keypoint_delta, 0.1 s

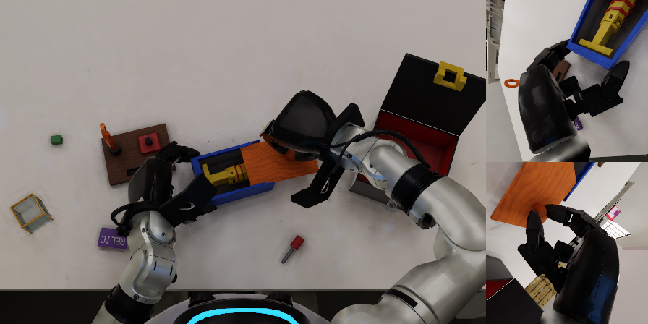R 71 825 320, 1 99 11, -91 -4 41, 12, tips 6 76 128, 5 96 125, -40 44 61. L -73 843 274, 73 64 24, 31 1 -95, 75, tips -8 -41 132, -10 -129 135, -41 -42 56. Camera 874, -1 94 34, 100 1 0

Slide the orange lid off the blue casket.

R519497510492499506514500498t500500500i500500500 L499501500494501515502502485t500500500i500500500
